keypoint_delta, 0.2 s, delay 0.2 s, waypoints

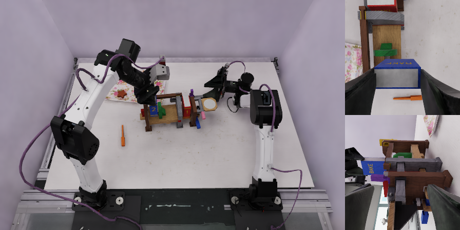R 160 852 668, -99 -1 13, -1 100 1, 75. L -67 702 521, 69 72 7, 11 -1 -99, 62. Camera 952, 0 85 53, 100 0 0

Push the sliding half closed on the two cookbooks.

R496500497501540501501459500 L497526512496501543505500460
